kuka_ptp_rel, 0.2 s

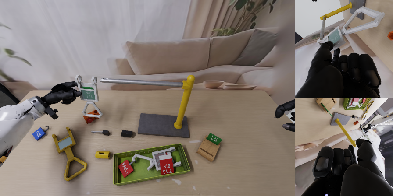R joints -112 -42 127 -90 17 -39 49, 381 -382 307, -1 96 -26, -100 -1 -1, 19, tips -7 -137 198, 10 -161 199, -4 -123 119, -5 -129 104, 21 -117 96. L joints 48 -58 -65 -28 -29 -38 -50, 583 273 240, -7 -95 32, 94 -16 -29, 8, tips -6 145 201, 10 156 184, -4 127 108, 4 136 94, 15 128 80. Camera 162 -9 622, 70 1 -72, 0 -100 -1

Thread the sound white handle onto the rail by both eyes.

R: PTP_REL {A1 0.04, A2 -0.05, A3 0.00, A4 -0.05, A5 -0.05, A6 0.05, A7 0.02}
R: GRIP(22.0)
L: PTP_REL {A1 0.31, A2 0.04, A3 -0.12, A4 -0.47, A5 0.06, A6 0.16, A7 0.17}
L: GRIP(0.0)
